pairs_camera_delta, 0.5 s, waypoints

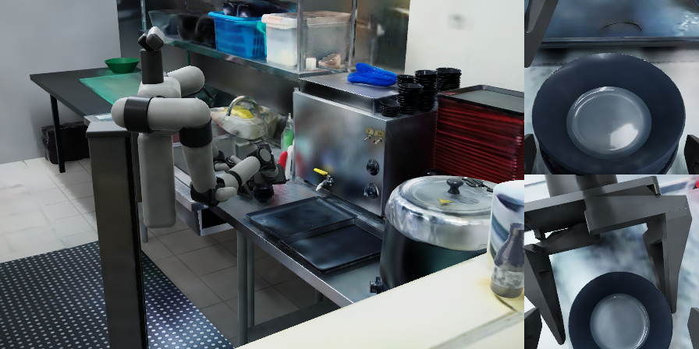R 3 27 2162, -21 35 91, 96 -8 25, 84. L -2 73 2197, 47 60 -64, -87 17 -47, 87. Camera 844, 0 -94 -34

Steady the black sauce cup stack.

R: position x=+1 y=+8 z=+6 rotation rx=+0.1 ry=+0.3 rz=-0.7 grip=-1 | L: position x=+3 y=+2 z=-5 grip=-18
